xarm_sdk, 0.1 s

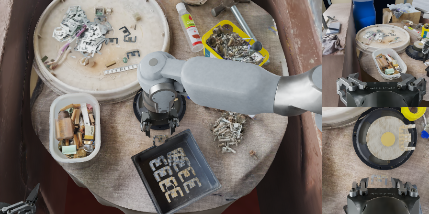R 433 2 22, -12 -1 -99, 3 -100 0, 56. L 304 335 195, 79 -23 -57, -29 -96 -1, 102. Camera 98 35 1024, 38 -4 -92, -10 -99 0
right.set_servo_cartesian([433.4, 2.1, 22.3, 179.9, 7.1, 2.0])
right.set_gripper_position(471)
left.set_servo_cartesian([304.1, 334.6, 194.6, -179.4, -55.1, -17.3])
left.set_gripper_position(850)

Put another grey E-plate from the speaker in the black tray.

right.set_servo_cartesian([431.2, 1.0, 11.6, 179.7, 7.2, 2.0])
right.set_gripper_position(477)
